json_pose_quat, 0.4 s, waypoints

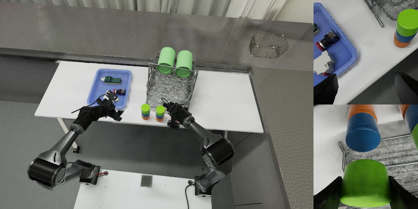R 361 -138 152, 54 -11 -83, 30 95 7, 51. L 308 194 203, 59 -25 -77, -56 -81 -17, 74. Camera -142 -44 1011, 52 3 -85, 9 -100 2
{"right": {"position": [0.361, -0.138, 0.152], "rotation": [0.290, 0.157, 0.944, -0.009], "gripper": 0.051}, "left": {"position": [0.308, 0.194, 0.203], "rotation": [0.023, 0.889, -0.303, 0.342], "gripper": 0.074}}

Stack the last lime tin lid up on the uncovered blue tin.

{"right": {"position": [0.361, -0.138, 0.108], "rotation": [0.268, 0.111, 0.957, -0.032], "gripper": 0.040}, "left": {"position": [0.308, 0.193, 0.203], "rotation": [0.025, 0.891, -0.301, 0.339]}}
